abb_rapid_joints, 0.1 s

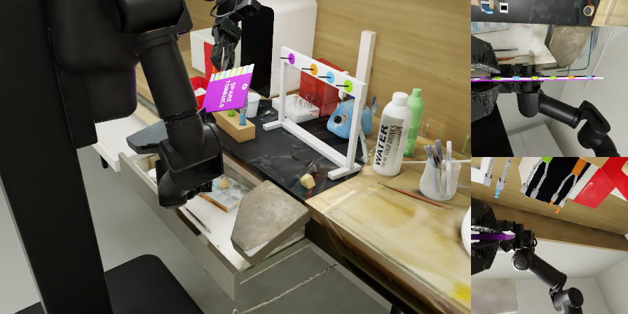R joints -8 -26 85 -74 72 65 -73, 262 -9 150, 54 62 57, -79 13 60, 7. L joints -88 39 -90 -94 62 52 -71, 345 25 251, -55 -57 -61, -79 13 60, 15. Camera -380 -1075 737, 49 70 -52, 81 -58 -1
T_ROB_R: MoveAbsJ [-7.8,-25.6,84.8,-73.6,72.5,65.1,-73.4], vmax, fine, tool0;
T_ROB_R: g_MoveTo 7.0;
T_ROB_L: MoveAbsJ [-88.4,38.8,-90.2,-94.2,61.5,51.6,-71.4], vmax, fine, tool0;
T_ROB_L: g_MoveTo 15.1;

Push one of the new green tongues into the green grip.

T_ROB_R: g_MoveTo 0.0;
T_ROB_L: MoveAbsJ [-87.5,38.9,-90.1,-94.9,62.1,51.7,-70.2], vmax, fine, tool0;
T_ROB_L: g_MoveTo 12.9;
